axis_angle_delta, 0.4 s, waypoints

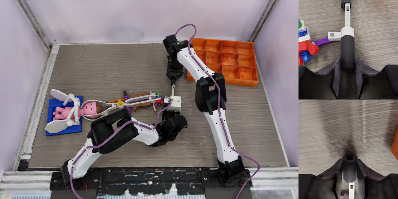R 493 -124 27, 28 -4 -96, -15 -99 0, 24. L 320 -103 26, 96 -14 -26, -14 -99 0, 24. Camera -162 -9 962, 49 1 -87, -1 -100 -2

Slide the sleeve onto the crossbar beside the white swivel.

right position: -0.2 0.0 0.0; rotation: -0.18 0.91 0.39 0.8; gripper: 1.9
left position: 0.0 0.1 -0.2; rotation: 0.95 0.30 -0.02 0.5; gripper: 2.0
